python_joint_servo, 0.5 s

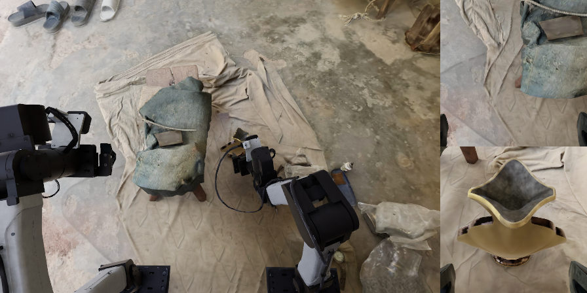R joints 21 115 39 41 1 1, 420 -94 182, 77 27 -57, 33 -94 0, 86. L joints 13 76 98 -84 6 11, 272 295 491, 47 0 -88, 1 -100 0, 98. Camera 56 -10 1031, 41 1 -91, 1 -100 0
right.servo_j([0.367, 2.004, 0.684, 0.710, 0.025, 0.012])
right.gripper.move(0.086)
left.servo_j([0.219, 1.328, 1.703, -1.463, 0.097, 0.192])
left.gripper.move(0.098)

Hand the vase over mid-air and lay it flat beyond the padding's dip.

right.servo_j([0.369, 1.987, 0.681, 0.760, 0.048, 0.026])
